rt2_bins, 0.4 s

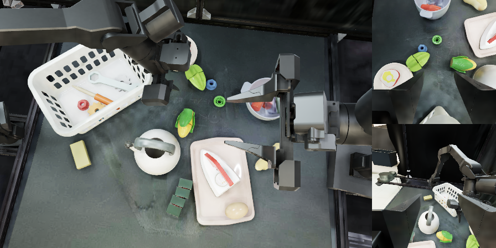R -2 -72 342, -1 98 -22, 99 3 12, 60. L 160 34 125, 0 -49 -87, -100 5 -3, 50. Camera -115 -6 712, 27 1 -96, 10 -100 2

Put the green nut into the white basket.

0 128 128 128 128 128 128 77 127 66 88 126 134 129 106
